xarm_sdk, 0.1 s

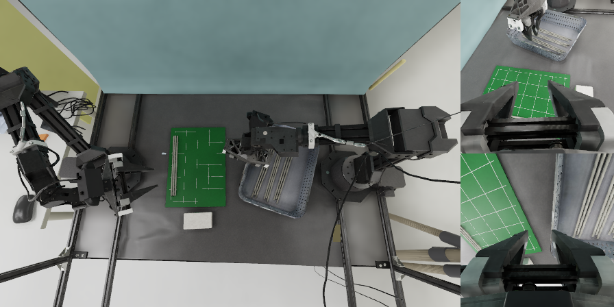R 31 -45 138, 0 11 -99, -28 -95 -11, 32. L -65 212 277, 30 -83 -46, -95 -28 -12, 39. Camera -141 -5 809, 27 1 -96, 2 -100 0
right.set_servo_cartesian([30.9, -44.6, 137.9, -173.6, 1.7, -16.3])
right.set_gripper_position(419)
left.set_servo_cartesian([-64.7, 212.1, 276.7, -165.6, -61.5, -86.3])
left.set_gripper_position(510)

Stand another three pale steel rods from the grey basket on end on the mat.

right.set_servo_cartesian([30.2, -82.0, 129.5, -177.9, 0.9, -18.5])
right.set_gripper_position(431)
left.set_servo_cartesian([-64.5, 212.2, 276.8, -165.8, -61.5, -86.0])
left.set_gripper_position(523)
